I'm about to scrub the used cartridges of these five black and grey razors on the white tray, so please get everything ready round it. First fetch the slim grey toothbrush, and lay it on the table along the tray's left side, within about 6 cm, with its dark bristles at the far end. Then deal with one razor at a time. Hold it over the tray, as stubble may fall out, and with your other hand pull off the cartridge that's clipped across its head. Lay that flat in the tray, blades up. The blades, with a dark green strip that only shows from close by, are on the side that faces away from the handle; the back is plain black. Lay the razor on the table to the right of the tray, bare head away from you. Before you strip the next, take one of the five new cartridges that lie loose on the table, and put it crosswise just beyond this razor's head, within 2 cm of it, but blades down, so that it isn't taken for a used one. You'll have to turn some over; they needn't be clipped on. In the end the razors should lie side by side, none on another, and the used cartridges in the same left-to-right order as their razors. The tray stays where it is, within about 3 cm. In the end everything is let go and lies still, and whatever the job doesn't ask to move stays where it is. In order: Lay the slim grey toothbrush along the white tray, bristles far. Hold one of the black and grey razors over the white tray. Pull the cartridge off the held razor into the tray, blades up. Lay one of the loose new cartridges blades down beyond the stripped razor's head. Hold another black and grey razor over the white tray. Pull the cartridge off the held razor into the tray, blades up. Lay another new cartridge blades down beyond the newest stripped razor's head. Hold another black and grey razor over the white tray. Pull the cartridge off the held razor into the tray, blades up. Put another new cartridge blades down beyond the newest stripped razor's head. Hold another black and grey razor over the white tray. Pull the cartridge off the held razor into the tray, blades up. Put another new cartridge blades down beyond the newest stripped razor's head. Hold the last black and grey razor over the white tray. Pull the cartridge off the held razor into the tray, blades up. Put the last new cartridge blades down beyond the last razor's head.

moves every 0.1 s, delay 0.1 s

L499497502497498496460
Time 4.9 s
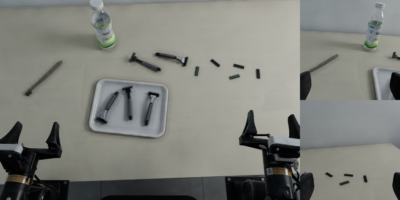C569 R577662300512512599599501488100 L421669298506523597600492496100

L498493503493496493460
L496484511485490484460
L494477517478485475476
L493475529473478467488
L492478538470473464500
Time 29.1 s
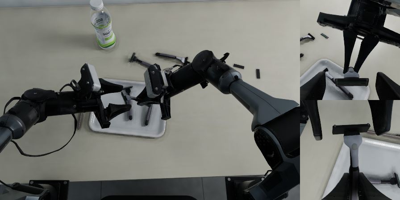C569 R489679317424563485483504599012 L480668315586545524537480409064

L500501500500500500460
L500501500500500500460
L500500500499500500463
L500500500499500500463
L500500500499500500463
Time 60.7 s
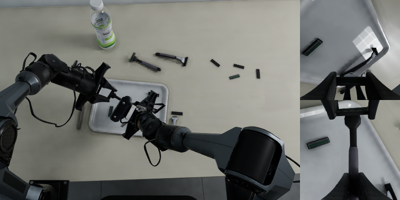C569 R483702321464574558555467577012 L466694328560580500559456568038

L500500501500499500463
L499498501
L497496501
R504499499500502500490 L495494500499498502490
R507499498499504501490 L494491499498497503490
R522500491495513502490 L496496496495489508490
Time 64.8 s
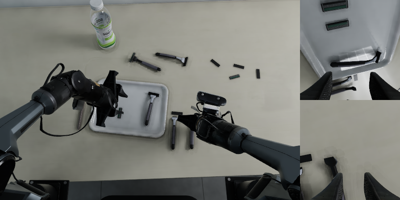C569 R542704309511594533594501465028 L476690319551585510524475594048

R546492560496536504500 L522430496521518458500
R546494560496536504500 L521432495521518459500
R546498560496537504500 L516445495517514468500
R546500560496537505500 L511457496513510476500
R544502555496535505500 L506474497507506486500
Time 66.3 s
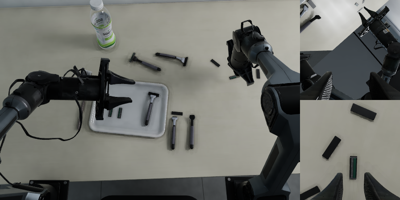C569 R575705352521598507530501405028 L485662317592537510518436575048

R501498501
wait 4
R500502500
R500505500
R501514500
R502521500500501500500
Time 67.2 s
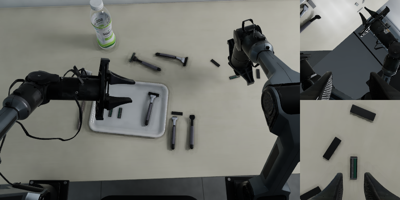C569 R575705353521598507528501404028 L485662317592537510518436575048

R502527500
R503529500500501500500
R503524500
R503518500
R502510500
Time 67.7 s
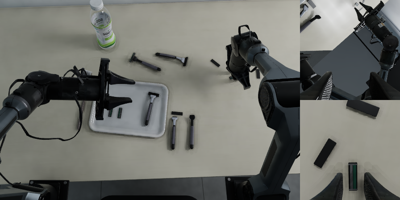C569 R576714352520598506526500403028 L485662317592537510518436575048

R501506500
R501504500
R501504499
R501504499
R501504499
R501503499
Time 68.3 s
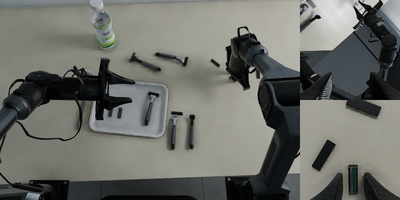C569 R576715352520598506526501403028 L485662317592537510518436575048

hold
hold
hold
R500501500499500500472 L500500500500500500514
R500501500499500500472 L500500500500500500514
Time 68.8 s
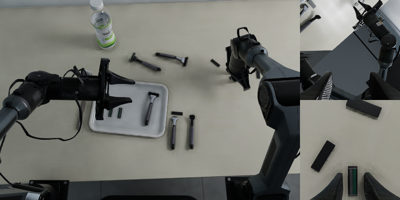C569 R576715352521598506527500404021 L485662317592537510518436575051

R500501500500500500486 L500500500500500500508
R500500500500500500491
R500501500500500500491
R500501500500500500491
R499496500
R499491500
R496479498502498500491
R492467496504496500491
R478456487511489501491
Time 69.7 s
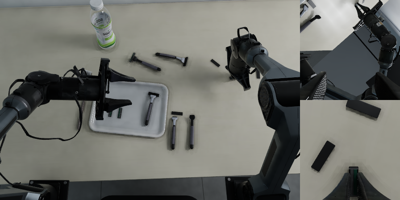C569 R576714352521598507527501404010 L485662317592537510518436575061

R466450479518482501491
R452450473526474503491
R444449473533469505491
R440449472537467508491
R437449471539466510491
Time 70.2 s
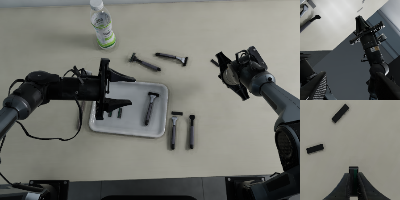C569 R561697341511592538552528419010 L485662317592537510518436575061

R436450469538466513491
R434450467536466516491
R436452466533467519491
R437453465531468520491
R437455464527468521491 L501500498498500500500
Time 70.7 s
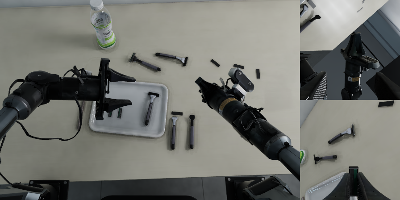C569 R537681327470562572568567471010 L485662317592537510518436575061

R437457462523467521491 L502499496
R437458460519467522491 L508500484489498501500
R438459458517467523491 L515501473481497501500
R443463459513469522491 L523502466476496502500
R448468463510472520491 L527503465475496503500
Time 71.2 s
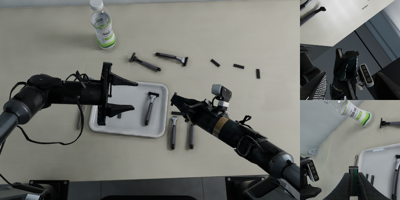C569 R512668313426528561547586518010 L488662312592538506517446582061

R462475471507478515491 L526502475482496503500
R472480479505484511491 L523500484489497502500
R484485489504491507491 L517500494495497502500
R491488496503496504491 L512499498498498501500
R495490499503498503491 L507498501
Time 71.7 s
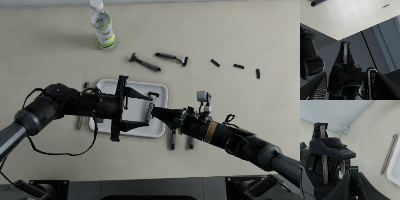C569 R500662304410512542527591531010 L497662302591542501516464592061

R496491500503499502491 L505497503
R497491501503499502491 L503497504
R497491501503499502491 L503497504
R498492501503499502491 L502497504
R499495500 L502497504
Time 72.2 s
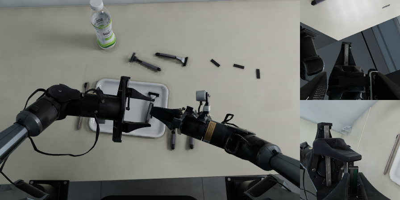C569 R499661304409510541525591533010 L498662302591542501516464592061

R499498500 L502498503
L501499501
L501500500
hold
L500500500500500500460
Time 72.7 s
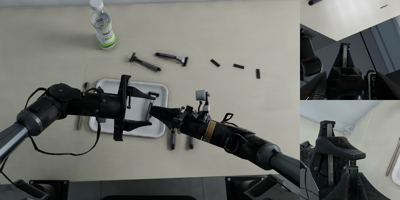C569 R499660304409509540524591534010 L498662303591542502515464592061

L500500500500500500460
L500500500500500500460
L500500499500500500464
L500500500500500500464
L500500499500500500464
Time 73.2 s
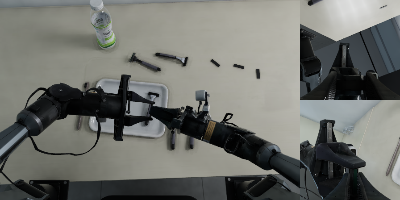C569 R499660304409509540524591534010 L498662303591542502515464592037

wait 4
R500500500500500500515
R500500500500500500515
R500500500500500500511
hold
hold
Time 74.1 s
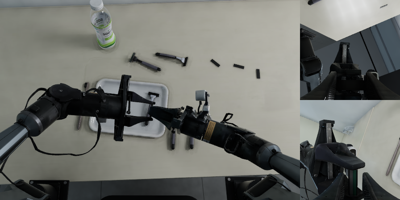C569 R499660304409509540524591534023 L498662303591542502515463592037

hold
R503499500
R506499499
R515497500500502500500 L503505502503502504490
R523495500500503500500 L506509504507504507490
R536494507499508500500 L515518508516509517490
R545494513499513500500 L522528512523513525490
R554494523499519500500 L529537517530517533490
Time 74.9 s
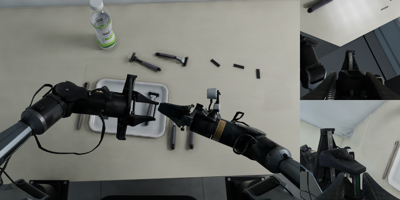C569 R507658306411508546526591534023 L501664303587550502524456587037

R558495529499522500500 L531542520534519537490
R561497533498524501500 L532544522536520538490
R562499534498525501500 L532545523537520539490
R563502534499526501500 L533546524538520538490
R563503534500526501500 L533546525538520538490
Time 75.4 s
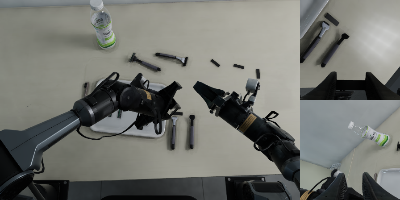C569 R531655320431508572535591523023 L515680309554583511570448549037

R559505532500524501500 L533546526538521538490
R555507531500523501500 L532546525538521539490
R542505524500517501500 L528543523536519538490
R532503518500513500500 L525540522534517535490
R519501510500508500500 L518528518526513527490
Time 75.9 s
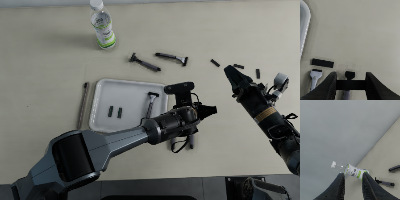C569 R552657331454507589539591512023 L530699316518588545598478503037

R510501505500504500500 L512519515519509519490
R506502503 L505508511512504511490
R505502502 L501501509507502506490
R504501501 L499498507504501503490
R504500501 L499498505503500502490
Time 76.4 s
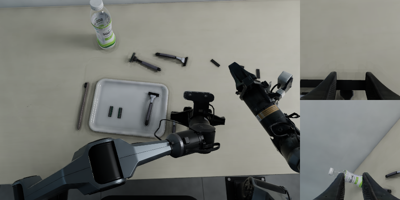C569 R554658333458507590540591511023 L534707319508580559599498489037

R503500501 L499498505503500502490
R502500500 L499498505503500502490
L499499504
L499500502
hold
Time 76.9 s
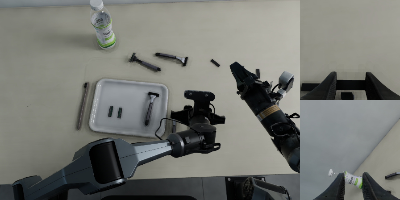C569 R555658333458507591540591511023 L534706320507579561599500489037

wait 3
L500503500
L500505501500499500490
L499511502499498500490
L499515502499497500490
L499518502
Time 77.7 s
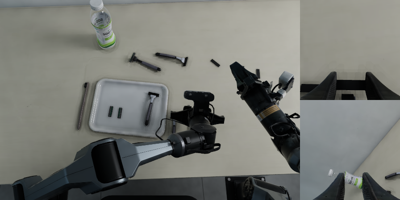C569 R555658333459507591540591511023 L534708320506579561600500490037

L499519502
L500515502
L502511501
L502507500
L502504500
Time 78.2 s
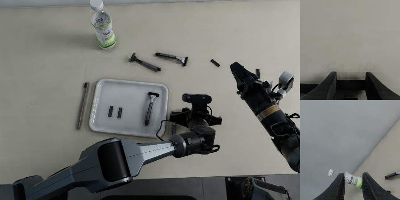C569 R555658333459508591540591510023 L533714321503579561600502493037

L502503500
L502502500
L502502500
L502502500
hold
hold
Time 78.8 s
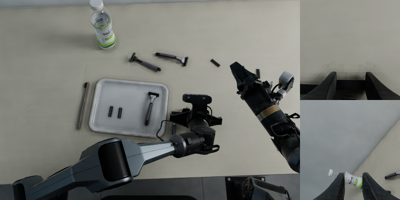C569 R555658333459507591540591511023 L534714321504579561600501493037

L498501500
L498501500
hold
hold
hold
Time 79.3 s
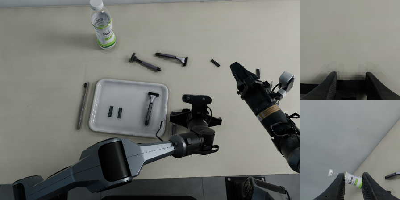C569 R555658333459507591540591511023 L533715320504579561600501492037

R500500500500500500505 L500499501500499499514
R500500500500500500505 L500499501500499499509
L500497501500499500507
L500495501
R499500500 L499487500
R499501500 L499480500
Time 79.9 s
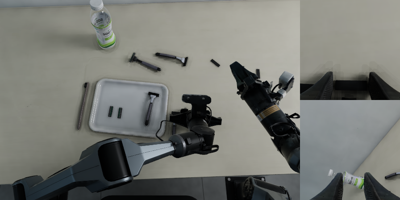C569 R555658333459507591540591511028 L533715321504579561600500493046

R491505499498500494500 L489470496498499496500
R482508497496500489500 L479463492495497494500
R468516494490499480500 L462462485491495489500
R460521493486498475500 L451465480487494485500
R455527493478497472500 L443467475485493481500
